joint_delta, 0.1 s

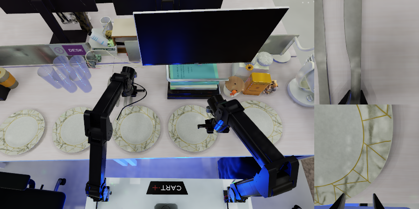R joints 17 93 72 -70 0 16, 267 -221 90, -1 -1 -100, 3 -100 1, 27. L joints -13 139 119 -57 -3 -10, 514 199 14, 25 0 -97, -3 -100 0, 11. Camera 7 11 927, 43 4 -90, 0 -100 -4

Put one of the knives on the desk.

R500500500500500500499 L500490548441501500489
